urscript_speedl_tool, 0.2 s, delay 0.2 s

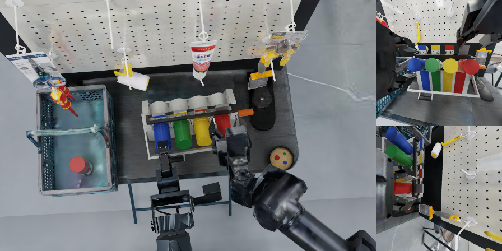R 94 1334 314, -13 51 85, 99 0 16, 52. L -67 1383 248, -14 40 91, 7 92 -39, 64. Camera 1603, 0 97 22, 100 0 0

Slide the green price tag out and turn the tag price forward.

speedl(in_tool([0.001, -0.002, 0.002, 0.00, 0.00, 0.00]), a=5) # right
rq_move(130) # right
speedl(in_tool([-0.021, 0.005, -0.071, -0.21, 0.33, -0.46]), a=5) # left
rq_move(160) # left
